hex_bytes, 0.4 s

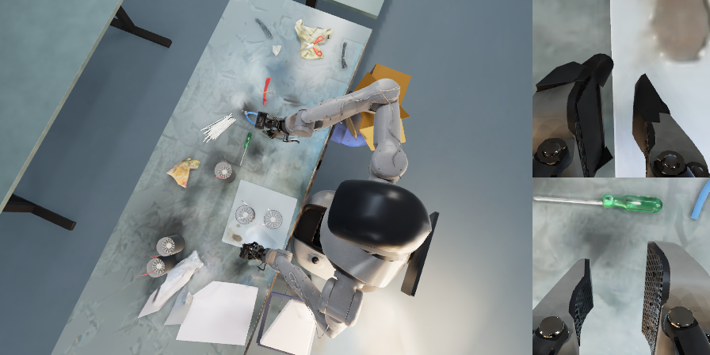R -16 1139 407, -66 74 15, 23 0 97, 26. L -131 1404 -154, -80 57 19, 31 13 94, 9. Camera 1424, -1 99 16, 100 1 0

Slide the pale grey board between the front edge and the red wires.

800800800800800800C928038787E37C77F17F5ED0
